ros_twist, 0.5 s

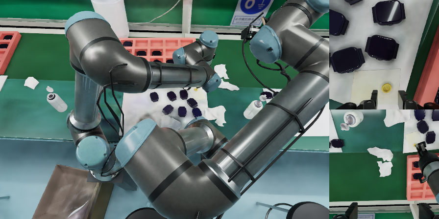R 372 -323 427, 49 -1 -87, 4 100 1, 88. L 435 -165 68, 0 1 -100, 93 37 0, 33. Camera -185 -14 930, 47 2 -88, 4 -100 0

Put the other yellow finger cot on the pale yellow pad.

right_twist: {linear: {x: 0.000, y: 0.000, z: 0.000}, angular: {x: 0.00, y: 0.00, z: 0.00}}
right_gripper: {position: 0.088}
left_twist: {linear: {x: 0.000, y: 0.000, z: -0.002}, angular: {x: 0.00, y: 0.00, z: 0.00}}
left_gripper: {position: 0.033}
